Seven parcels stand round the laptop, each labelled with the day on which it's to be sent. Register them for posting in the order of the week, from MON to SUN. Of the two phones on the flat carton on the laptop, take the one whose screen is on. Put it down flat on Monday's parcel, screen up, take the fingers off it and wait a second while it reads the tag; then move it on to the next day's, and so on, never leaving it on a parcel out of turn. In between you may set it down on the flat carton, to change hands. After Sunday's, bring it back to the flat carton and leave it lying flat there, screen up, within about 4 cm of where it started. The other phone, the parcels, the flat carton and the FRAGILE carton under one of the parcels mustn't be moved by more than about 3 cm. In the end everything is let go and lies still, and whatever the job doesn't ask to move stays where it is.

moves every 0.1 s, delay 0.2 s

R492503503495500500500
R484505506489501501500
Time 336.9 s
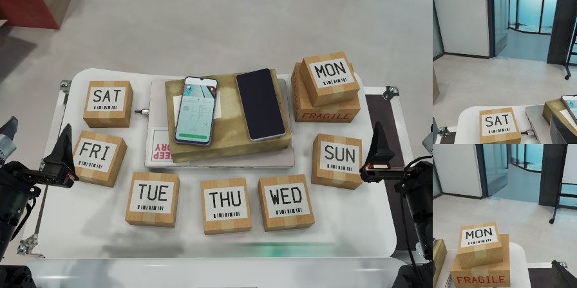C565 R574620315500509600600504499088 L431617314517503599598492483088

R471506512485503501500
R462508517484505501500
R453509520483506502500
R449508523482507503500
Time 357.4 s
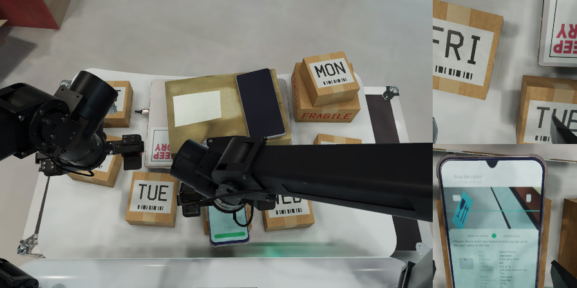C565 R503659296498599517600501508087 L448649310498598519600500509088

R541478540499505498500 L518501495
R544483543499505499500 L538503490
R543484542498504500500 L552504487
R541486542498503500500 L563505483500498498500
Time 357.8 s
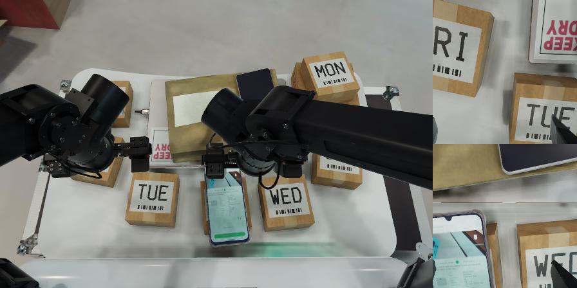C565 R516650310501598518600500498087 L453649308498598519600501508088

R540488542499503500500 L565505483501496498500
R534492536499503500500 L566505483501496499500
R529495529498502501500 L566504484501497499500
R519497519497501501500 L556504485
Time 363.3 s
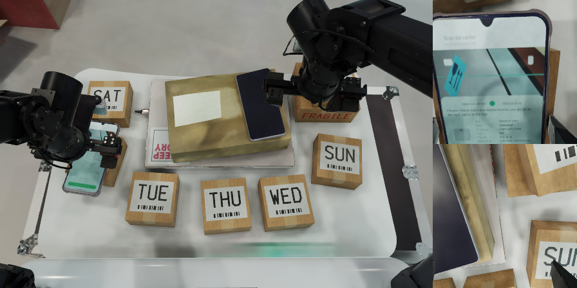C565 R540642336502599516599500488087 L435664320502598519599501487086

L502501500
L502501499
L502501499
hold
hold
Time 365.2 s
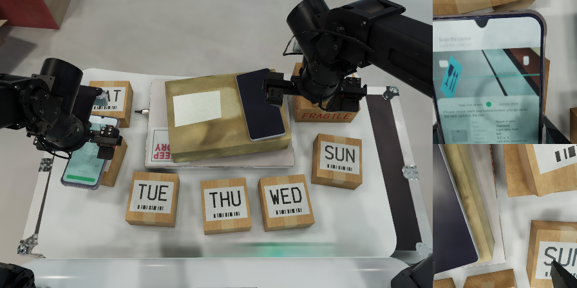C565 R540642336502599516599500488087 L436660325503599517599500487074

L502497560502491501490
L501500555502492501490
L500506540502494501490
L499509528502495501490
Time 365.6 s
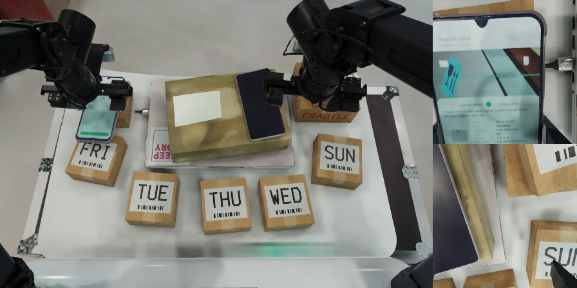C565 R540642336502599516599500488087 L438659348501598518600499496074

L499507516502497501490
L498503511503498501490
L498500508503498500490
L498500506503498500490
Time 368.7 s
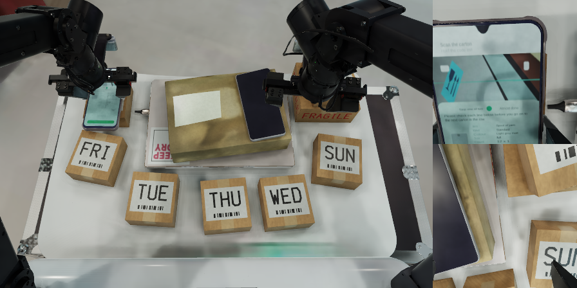C565 R540642336502599516599500488087 L439661355499598517600501501074

L564478486501504498490
L564485485501503499490
L565489486501503500490
L562498488501503500490
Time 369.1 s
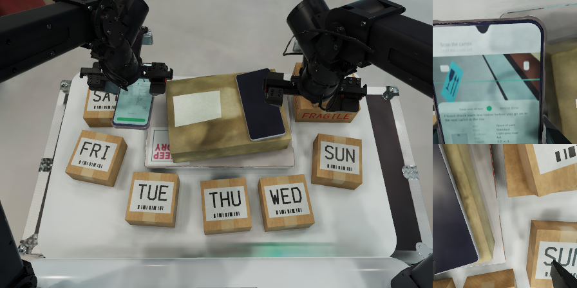C565 R540642336502599516599500488087 L461652351501598518600500494074

L557504487500502500490
L541510491501501500490
L528514496
L514513501
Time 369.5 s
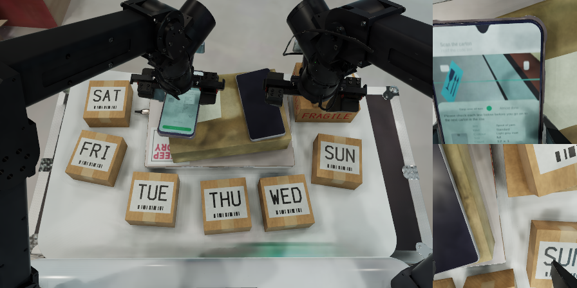C565 R540642336502599516599500488087 L484652345502598518599500489074

L506509505
L503504505
L502504504
L502501500501501499514
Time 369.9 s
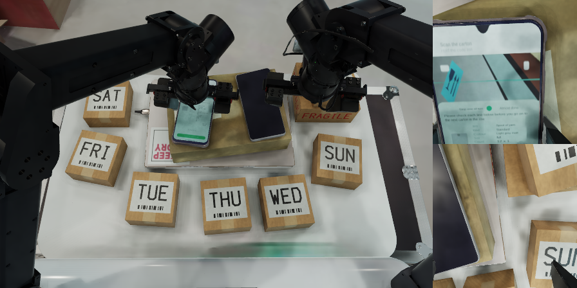C565 R540642336502599516599500488087 L489657344502598518599500489074

L503500498501501499514
L503499498501501500510
hold
hold
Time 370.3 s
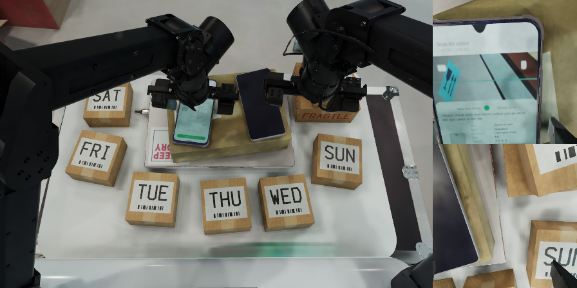C565 R540642336502599516599500488087 L489658344502598519599500489086

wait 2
L500490500
L499480500
R492501501 L482473497
R483502502 L464472494
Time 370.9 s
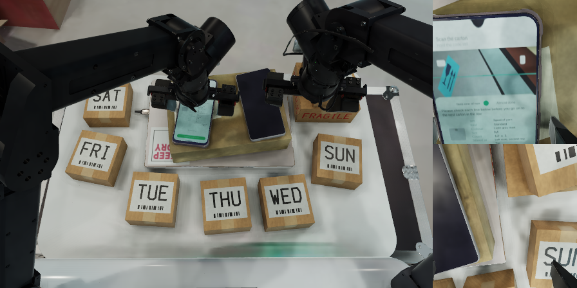C565 R540642336502599516599500488087 L489656343501598519599501489087

R465504505 L444479491
R452505507 L435487489
R441506508 L434492488
R438506508501501500500 L436494490
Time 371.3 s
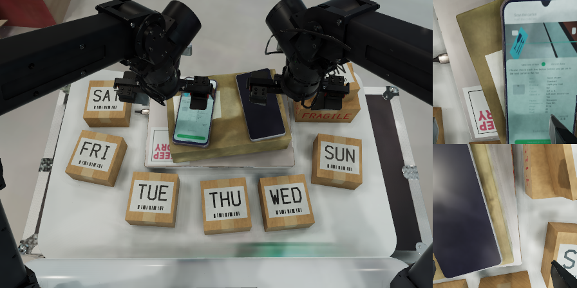C565 R531643338501599516599500489087 L473646340501598519600501490087

R439506508 L444496492
R440505508 L452498493
R449505507 L467499495
R458504505 L479500497
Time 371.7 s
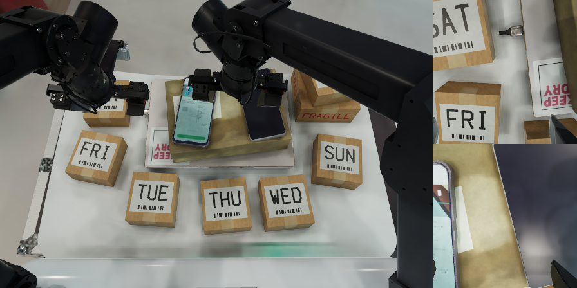C565 R505646341500599517600502490087 L447644335501598519600501491087

R473502503 L492500500
R483502501
R494501500 L502500501
L503500501
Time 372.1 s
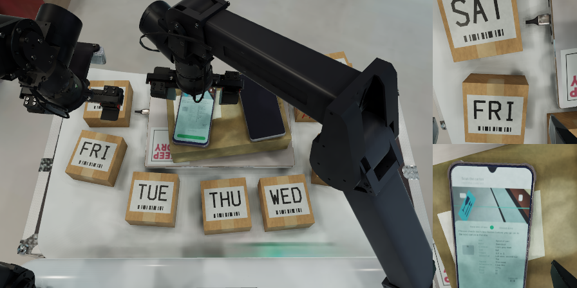C565 R489648344500599517599502490087 L439644333501598519599501490087

R502499501 L502500502
R502498501 L502500502
R501500500 L501501501
hold
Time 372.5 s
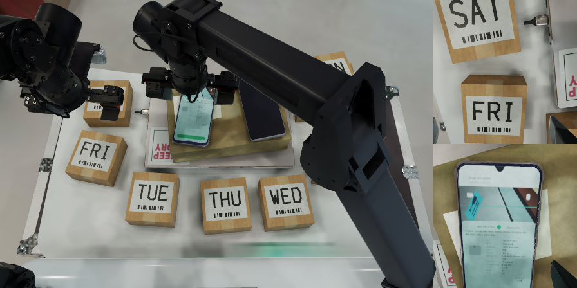C565 R488648344501599517599501489087 L439643333502598519599500489087

hold
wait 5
R501506500
R501512499500501500500
R500516500
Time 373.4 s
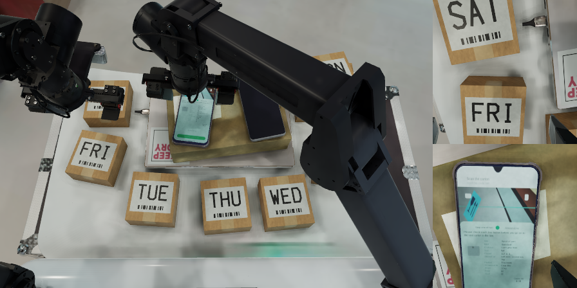C565 R488649343502599517599500489087 L440644333503598520599500489087

R498516503501502502500
R497510504502501502500
R498506504
R499503503
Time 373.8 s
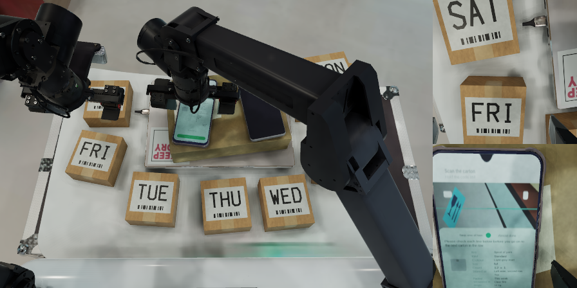C565 R489656342503599516599499488087 L440644333503598520599500489087

R499499503
R499498503
R499498503
R499498503
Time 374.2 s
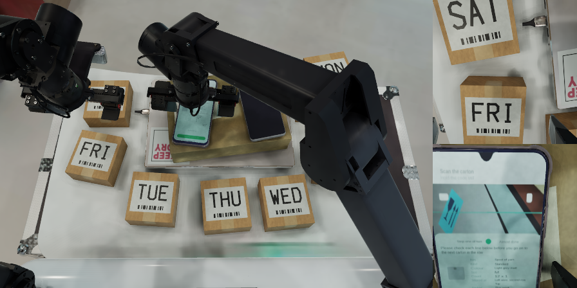C565 R489657342503599516599499487087 L440644333503598520599500489087

R499497503
R499498503
R500498501
R500498500
hold
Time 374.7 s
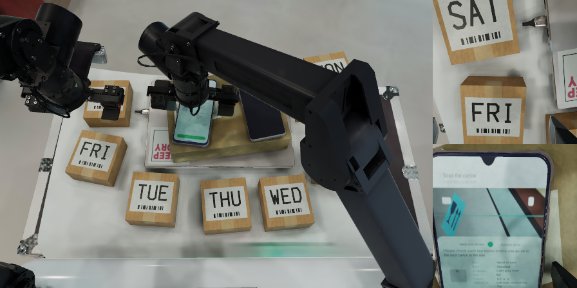C565 R488657343503599517599500487087 L440644333503598520599500489087

hold
hold
hold
R500499500500500500473
R500499500500500500473
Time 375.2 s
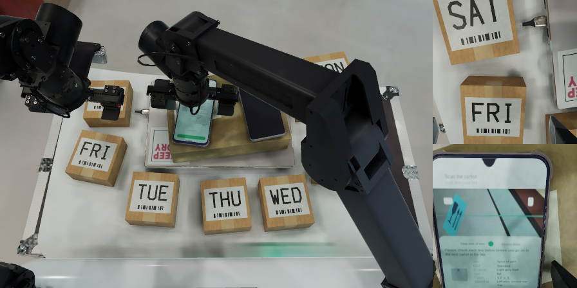C565 R488657343502599517599500487087 L440644333503598520599500489087

R500498500500500500485
R500497500500500500487
R504491499499500500487
R507485497499500500487
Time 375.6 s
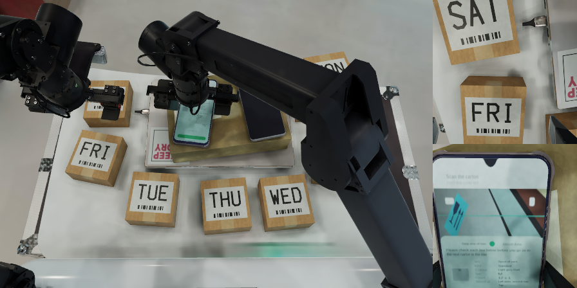C565 R488657343502599517599500487074 L440644333503598520599500489087

R523478492
R536474488
R547475485
R552478485
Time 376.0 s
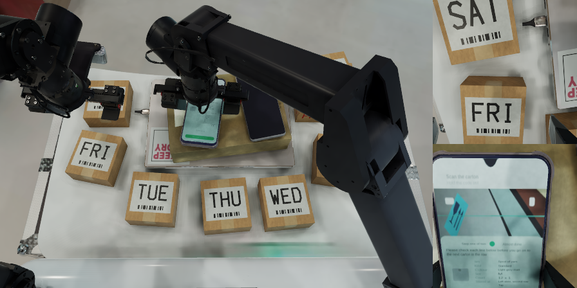C565 R495652340504599516599498487074 L440644333503598520599500489087

R554483483
R554486483
R554491482
R555494482501498501490
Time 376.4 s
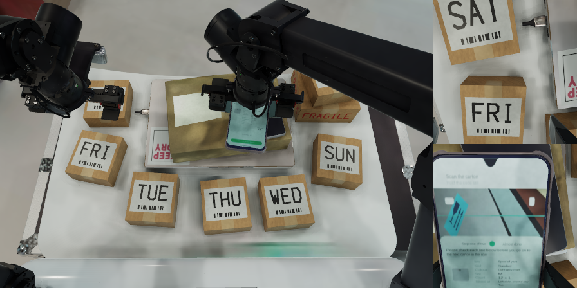C565 R518644333504599516599499486074 L440644333503598520599500489087

R555500482
R555505483
R552515484500497501490
R550523485500497501490
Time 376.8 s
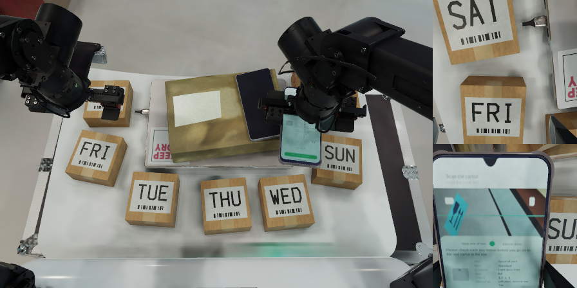C565 R541642325504599516599499486074 L440644333503598520599500489087

R537533489501497501490
R525539494501497502490
R511535501502497502490
R503530505502498502490
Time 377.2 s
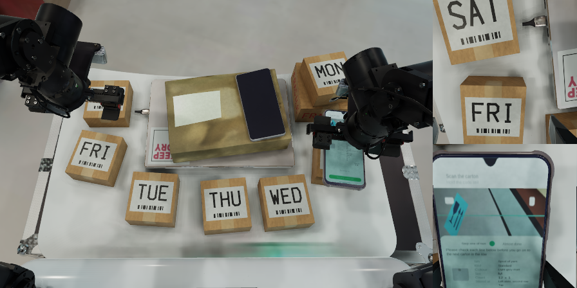C565 R561652318504599515599498486074 L440644333503598520599500489087

R498520506502498502490
R497513505
R497507504
R497506502
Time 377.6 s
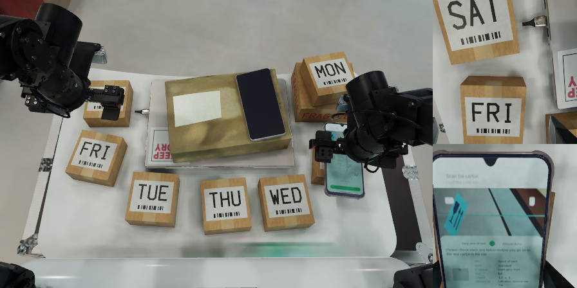C565 R563662317504599516599498488074 L440644333503598520599500489087

R498503500500500502515
R499501498500500502515
R499501499500500502510
R498502499
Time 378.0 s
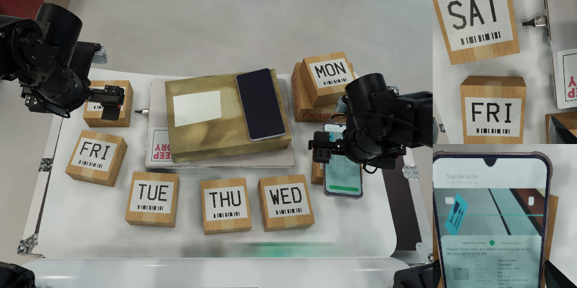C565 R563663318503598517599499488082 L440644333503598520599500489087

R497503499
R497503499
R497502499
R497502499
R498502499
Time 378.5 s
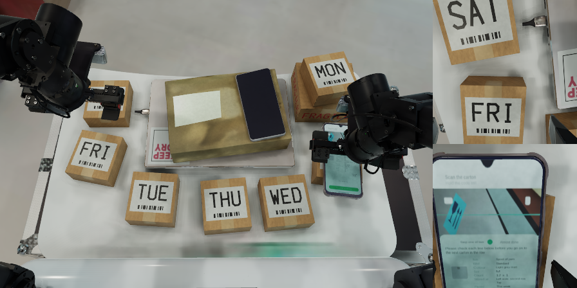C565 R563663318503598518599499488087 L440644333503598520599500489087

R499502499
hold
hold
hold
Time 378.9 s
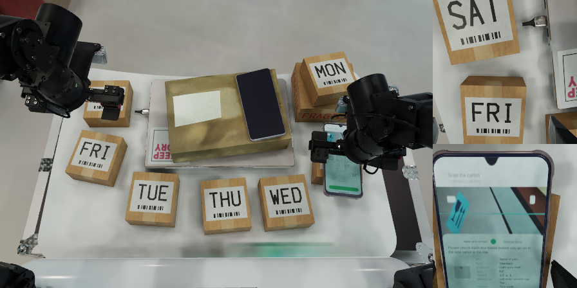C565 R563663318502599517599500488087 L440644333503598520599500489087

hold
R500500500500500500473
R500499500500500500473
R500498500500500500485
R500498500500500500487
R499490500500500500487
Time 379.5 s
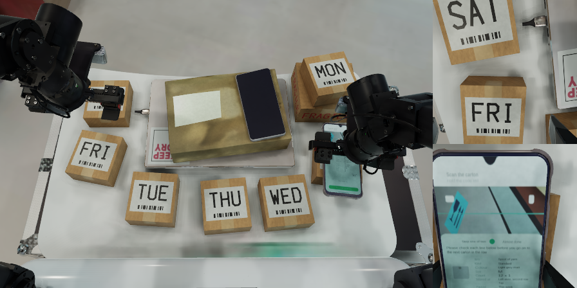C565 R563663318502599517599500488074 L440644333503598520599500489087

R499482500500500500487
R492465505
R484453508
R468454513
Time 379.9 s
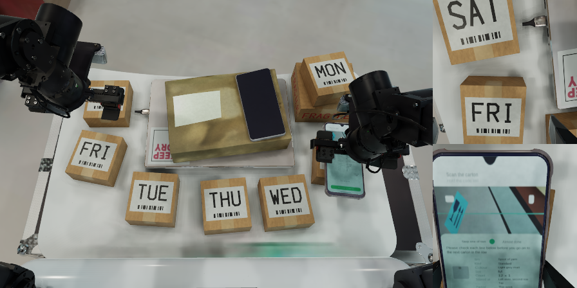C565 R562659317502599516599500488074 L440644333503598520599500489087

R457462514
R448475517
R446484519500503499490
R445492521500503499490
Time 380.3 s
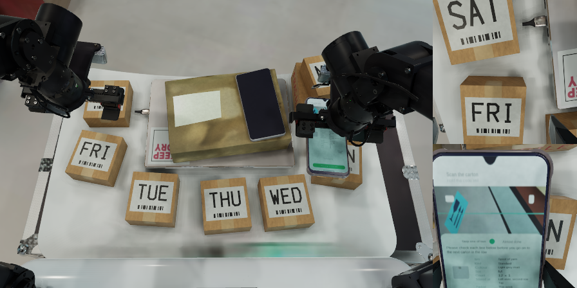C565 R548644323500599517600501491074 L440644333503598520599500489087

R444496522501503499490
R444501523502503499490
R444504522502503499490
R445507522502503499490
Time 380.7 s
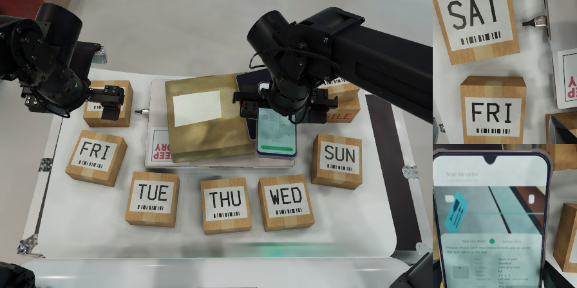C565 R524643331501599515600501490074 L440644333503598520599500489087

R446510522502503499490
R451512521502503499490
R456514519502502499490
R470513514
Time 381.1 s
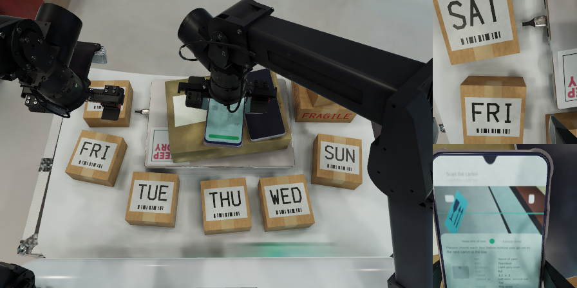C565 R501648339501599515599501489074 L440644333503598520599500489087

R480512510
R492507506
R498503505503502499490
R500501504
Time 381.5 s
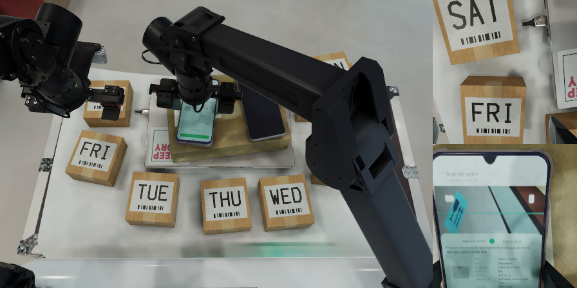C565 R489656343501599515599500489074 L440644333503598520599500489087

R500501504
R500500503502501500515
R500499502502501500515
R500499502501501500510
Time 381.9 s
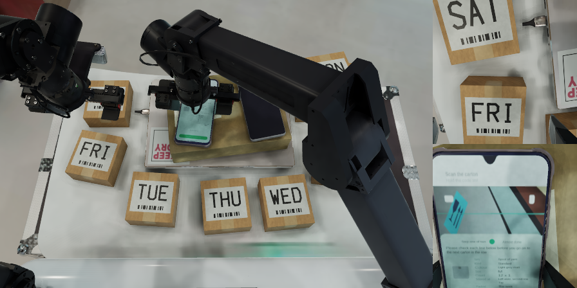C565 R489657343502599516599500488076 L440644333503598520599500489087

R501498502
R502497502
R502497501
R502498501
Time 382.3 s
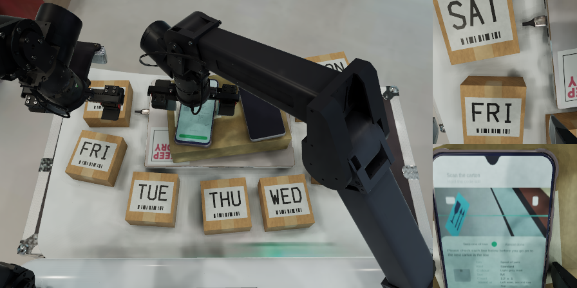C565 R488657343501599516599501488087 L440644333503598520599500489087

R501498501
R501498501
R501498501
hold
hold
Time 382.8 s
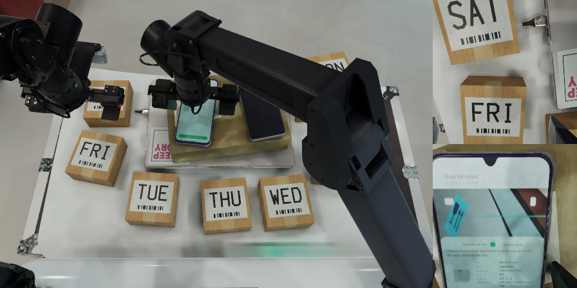C565 R489657343502599516599500487087 L440644333503598520599500489087

hold
R500489500
R500479500
R504465496
R508456491
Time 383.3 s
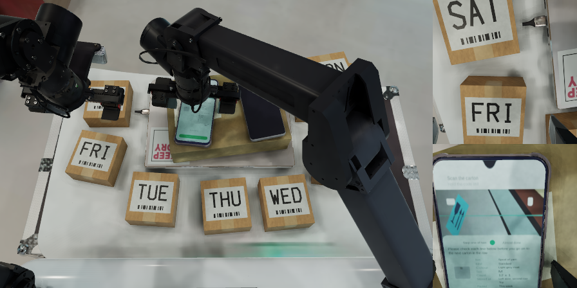C565 R489655344502599516599500487087 L440644333503598520599500489087

R509462489
R508475488
R505491492
R502498496
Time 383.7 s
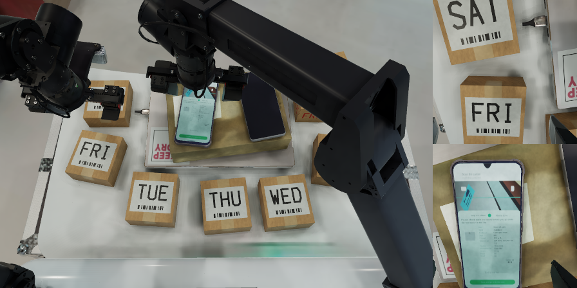C565 R491641342501599517599501487087 L440644333503598520599500489087

R500500498
hold
hold
hold
hold
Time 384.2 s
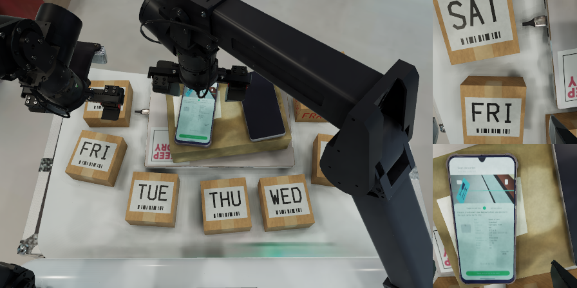C565 R492640340502599516599500487087 L440644333503598520599500489087

hold
hold
hold
hold
